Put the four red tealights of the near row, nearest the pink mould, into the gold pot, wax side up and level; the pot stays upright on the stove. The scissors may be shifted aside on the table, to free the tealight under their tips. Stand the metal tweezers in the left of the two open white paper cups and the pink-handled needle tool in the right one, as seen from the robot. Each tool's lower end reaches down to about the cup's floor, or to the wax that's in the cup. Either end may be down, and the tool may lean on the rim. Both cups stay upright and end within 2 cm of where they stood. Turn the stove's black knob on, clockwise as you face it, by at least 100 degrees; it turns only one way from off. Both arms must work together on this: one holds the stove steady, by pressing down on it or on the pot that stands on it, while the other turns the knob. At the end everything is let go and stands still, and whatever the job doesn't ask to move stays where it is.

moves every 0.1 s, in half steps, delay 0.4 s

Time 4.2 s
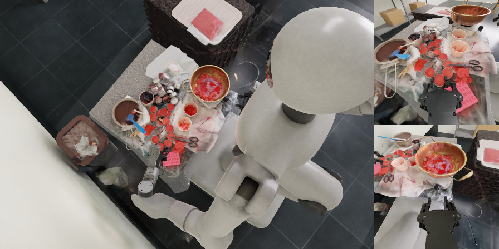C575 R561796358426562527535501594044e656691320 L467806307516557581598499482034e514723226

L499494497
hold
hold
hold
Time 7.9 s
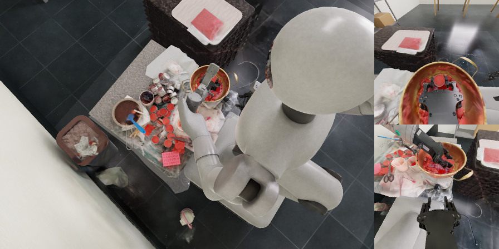C575 R561796358426562527535501594044e656691320 L532792388542557571586499449040e520731268

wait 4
L499482497
L496462494
L486438477
L474422463
L450444433497498501500e466494427
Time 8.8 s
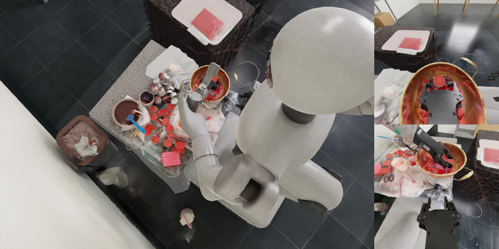C575 R561796358426562527535501594044e656691320 L532791388541558570586500449044e519730267

L434470409495496502500e463488413
L424492394491494505500
L427492395494494504500
L426502392492496503500
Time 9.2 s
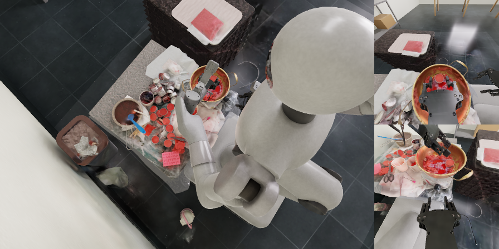C575 R561796358426562527535501594044e656691320 L528778382542558570586500449044e516730259

L426510392492496503500
L425520394491494505500
L428528393490494504500
L430532394490494504500
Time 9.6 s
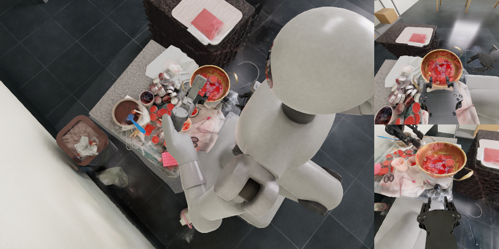C575 R561796358426562527535501594044e656691320 L514775364538561569588500452044e510727243

L428534393490494504500
L429540391490494504500
L426542392490494504500
L434552400488492503500
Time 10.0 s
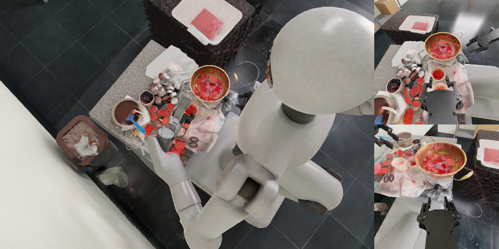C575 R561796358426562527535501594044e656691320 L497779340534567566589500455044e507720226

L438560411487492505500e504490484
L458550436492494503500e507498494
L472536458496496500500
L489518480
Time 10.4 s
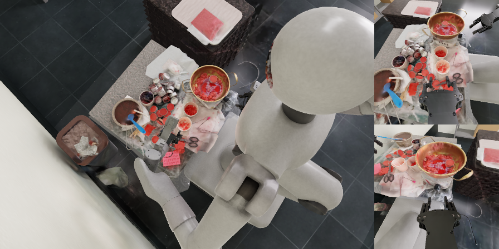C575 R561796358426562527535501594044e656691320 L483787319529572563591500458044e505713216

L494506493
hold
hold
hold
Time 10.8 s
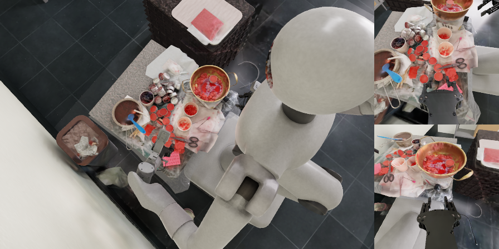C575 R561796358426562527535501594044e656691320 L475796307525576560592500461044e505712215

hold
L504512506
L506524516
L509532524
L509538525
L507538520
L503534512
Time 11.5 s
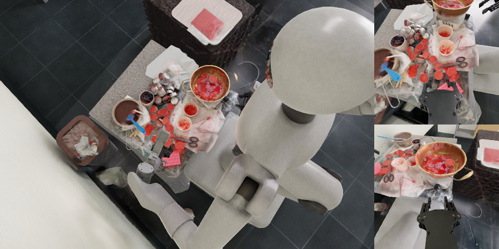C575 R561796358426562527535501594044e656691320 L475798308525577559592500461044e505713216

L502526505
L501522503
L499512502500498500475
L499504502500498500475
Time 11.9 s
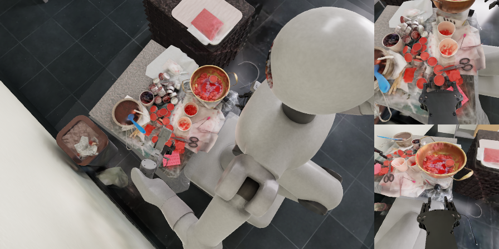C575 R561796358426562527535501594044e656691320 L476805311525576559592500461044e506717221

L501500503500500500484
L502500501500500500486
L502500501500500500486
L502500501500500500485
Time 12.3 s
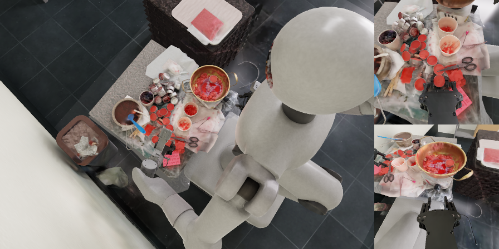C575 R561796358426562527535501594044e656691320 L476809312525576560592500461035e506718223

L502492501
L502482501
L498464499
L499450497
L499458497
L499474497
L499488497
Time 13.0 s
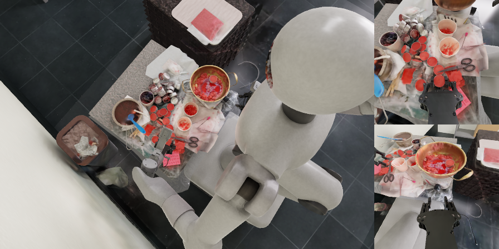C575 R561796358426562527535501594044e656691320 L477807312525576559592500461035e506718222

L499496497
hold
hold
hold
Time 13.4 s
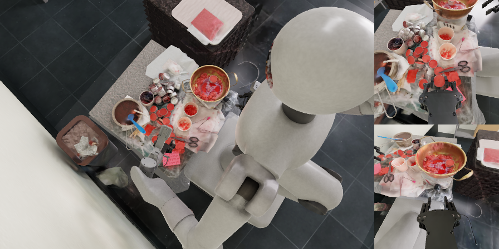C575 R561796358426562527535501594044e656691320 L476799312525576560592500461035e506715218

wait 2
L503478503
L505456509
L523438538500504500490
L540430565500508500490
L555438595504510502490
L565452613504508502490
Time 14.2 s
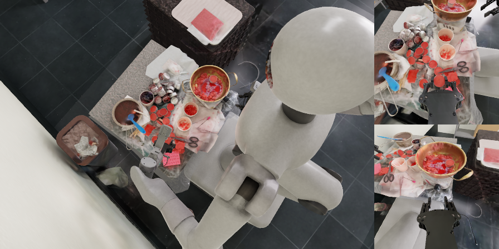C575 R561796358426562527535501594044e656691320 L477796313525576559592500462035e505714218

L573456620502508501490
L569452623502508501490
L569460623504510500490
L572470622504508502490
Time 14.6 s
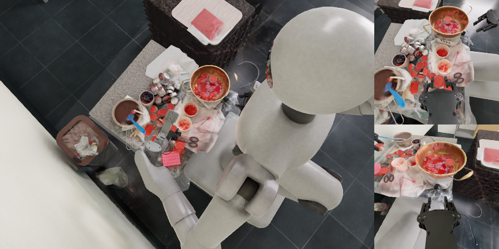C575 R561796358426562527535501594044e656691320 L485784326527577558591499458035e504716221

L575486619502506501490
L577494620503506499490
L574502616500506500490
L575504615502506501490
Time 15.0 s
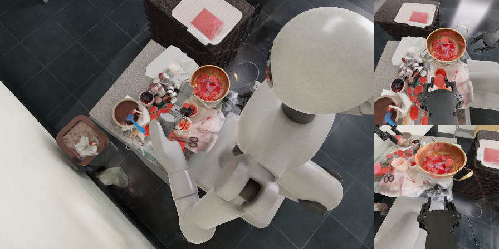C575 R561796358426562527535501594044e656691320 L500777350530577556589499454035e503723238

L555532584
L536560552
L516568524
L511558511
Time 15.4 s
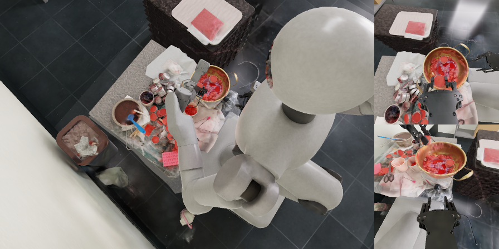C575 R561796358426562527535501594044e656691320 L513776371532577556587499451035e506727257

L504546502
L504532500
L504516502500502500514e490496504
L504506502500502500511e488496503
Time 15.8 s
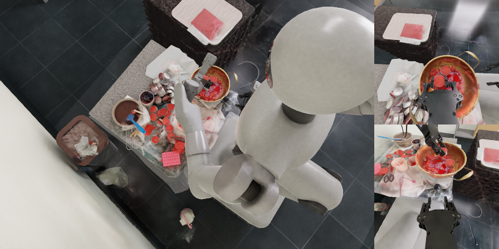C575 R561796358426562527535501594044e656691320 L521787384533576556586500450035e511728269

L496502500499502502507
hold
hold
hold
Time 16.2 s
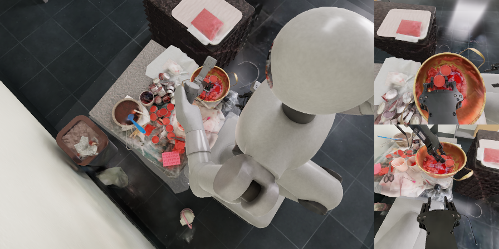C575 R561796358426562527535501594044e656691320 L522792384533576556586499449040e511728270

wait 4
L497480497
L496458494
L481434479502498501500
L468418463502496501500
L445442431504490500500
